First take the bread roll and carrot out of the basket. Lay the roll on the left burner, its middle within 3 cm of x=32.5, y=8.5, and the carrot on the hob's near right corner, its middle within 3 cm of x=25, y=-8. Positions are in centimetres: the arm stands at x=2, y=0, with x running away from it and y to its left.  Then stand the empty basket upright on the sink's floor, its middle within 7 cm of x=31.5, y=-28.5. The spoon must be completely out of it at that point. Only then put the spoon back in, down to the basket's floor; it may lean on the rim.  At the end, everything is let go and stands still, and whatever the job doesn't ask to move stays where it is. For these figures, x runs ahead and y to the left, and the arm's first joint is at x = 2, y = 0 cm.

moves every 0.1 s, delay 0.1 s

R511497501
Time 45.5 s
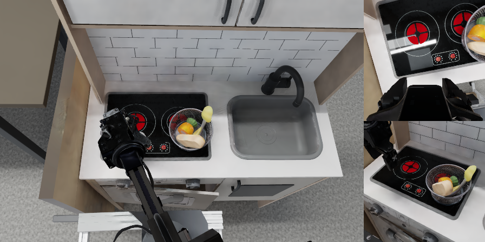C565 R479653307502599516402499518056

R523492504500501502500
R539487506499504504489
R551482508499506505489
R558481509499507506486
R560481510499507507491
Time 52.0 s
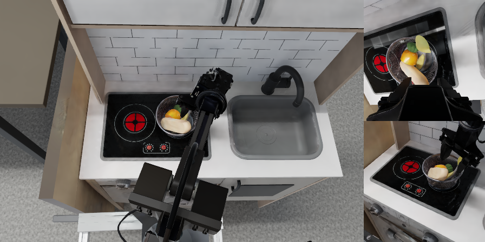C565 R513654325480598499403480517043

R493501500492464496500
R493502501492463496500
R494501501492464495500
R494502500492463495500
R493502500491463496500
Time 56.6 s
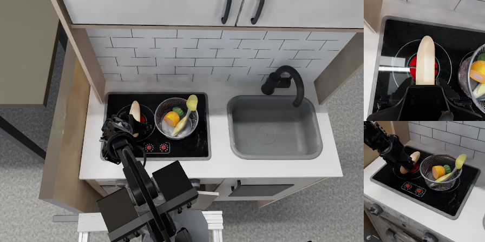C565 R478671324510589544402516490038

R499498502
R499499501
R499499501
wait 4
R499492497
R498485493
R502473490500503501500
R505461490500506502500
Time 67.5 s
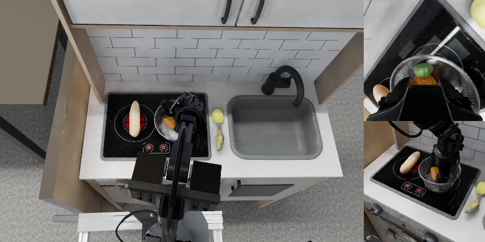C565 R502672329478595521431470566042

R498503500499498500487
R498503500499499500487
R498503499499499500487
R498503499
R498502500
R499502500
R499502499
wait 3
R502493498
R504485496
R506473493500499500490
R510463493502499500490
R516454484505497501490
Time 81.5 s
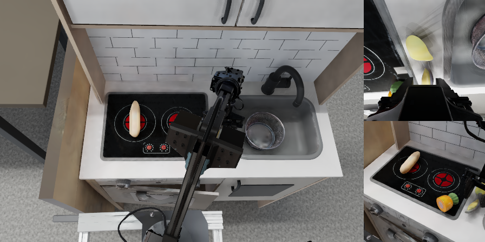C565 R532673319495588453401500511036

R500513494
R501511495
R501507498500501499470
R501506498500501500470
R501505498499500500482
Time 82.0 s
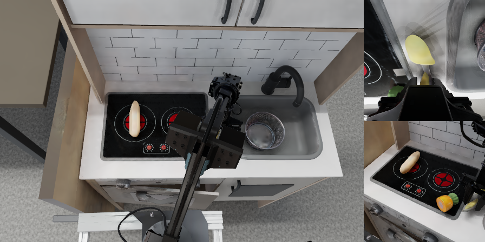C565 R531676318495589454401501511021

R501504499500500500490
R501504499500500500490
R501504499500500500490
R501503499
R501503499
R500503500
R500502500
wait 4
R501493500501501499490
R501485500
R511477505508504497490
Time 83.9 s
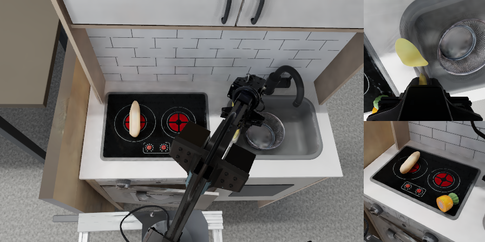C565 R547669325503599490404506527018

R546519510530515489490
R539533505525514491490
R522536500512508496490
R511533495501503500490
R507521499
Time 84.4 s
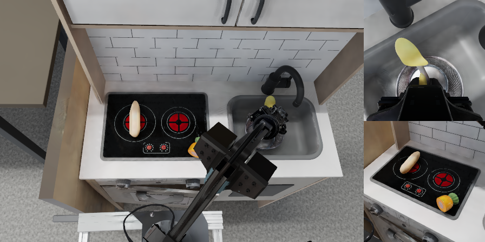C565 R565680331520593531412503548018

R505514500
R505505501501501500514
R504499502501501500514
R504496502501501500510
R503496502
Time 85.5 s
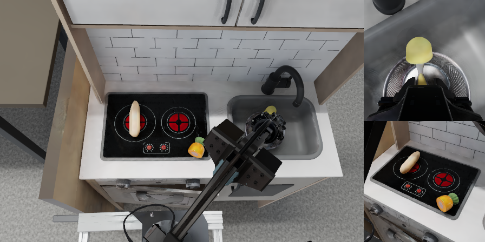C565 R566687330519593531412502548030

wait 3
R498493498
R497487495
R491478493498500501500
R486471492496500502500
R474467490489498506500
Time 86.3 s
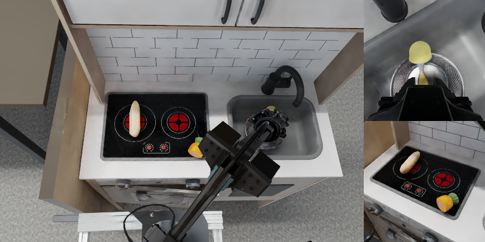C565 R565681329518594530413501550030

R464464490483498510500
R462462494484498509500
R463463496486498508500
R472471498491498505500
R479481499495498502500
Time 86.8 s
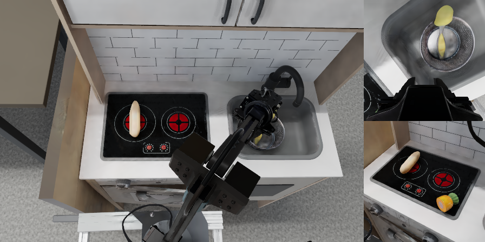C565 R548665322500600502413499550030

R489490499497498500500
R497496500
hold
hold
hold
hold
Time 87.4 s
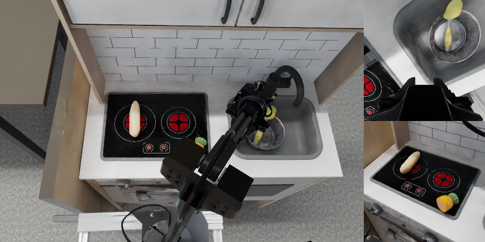C565 R544662321499600498413500549030

hold
hold
hold
hold
hold
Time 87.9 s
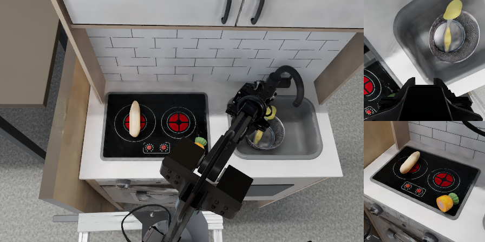C565 R544662321499600498412500548030

hold
hold
hold
hold
hold
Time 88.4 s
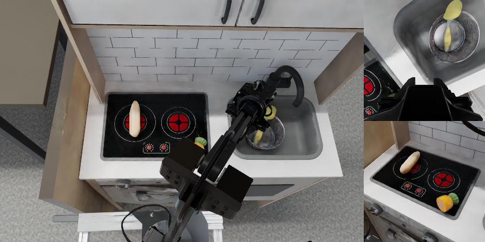C565 R544662322499600498412500548030

hold
hold
hold
hold
hold
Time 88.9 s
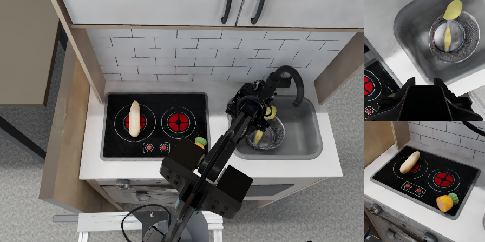C565 R544662322499600498412500548030

done
